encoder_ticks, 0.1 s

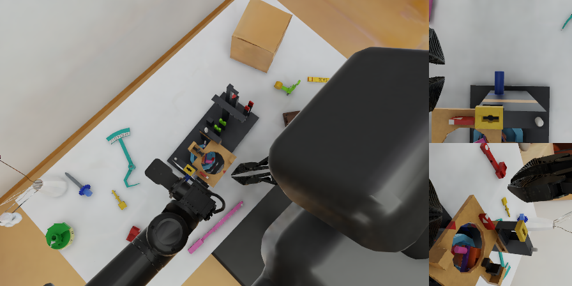R joints 16 -38 61 -92 -5 -18 -13, 156 14 125, 56 71 -42, 79 -62 1, 4. L joints -54 57 -109 -132 123 -8 70, 191 144 168, 6 -1 -100, 13 -99 1, 15. Camera 140 119 1049, 14 -14 -98, -70 -71 0
2234,1612,2737,1001,1991,1847,1900,4,1439,2697,804,551,3446,1957,2847,15

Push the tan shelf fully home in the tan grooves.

2233,1613,2738,1002,1991,1846,1901,4,1456,2733,779,565,3416,1970,2803,16
